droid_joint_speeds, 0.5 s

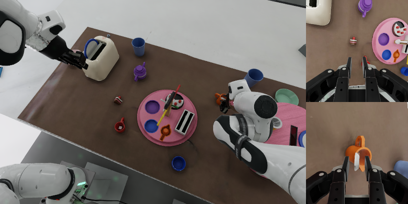R joints 19 10 -3 -128 -3 170 -58, 636 -200 103, 49 15 -86, 86 -23 45, 29. L joints 18 -36 -10 -128 -23 104 10, 428 399 346, 26 -22 -94, 7 -97 25, 24. Camera 151 -4 859, 40 16 -90, 36 -93 -1

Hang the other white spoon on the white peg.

[-0.01, 0.00, 0.01, 0.00, -0.01, 0.00, 0.00, 0.67, -0.01, 0.00, 0.00, 0.00, 0.00, 0.00, 0.00, 0.73]
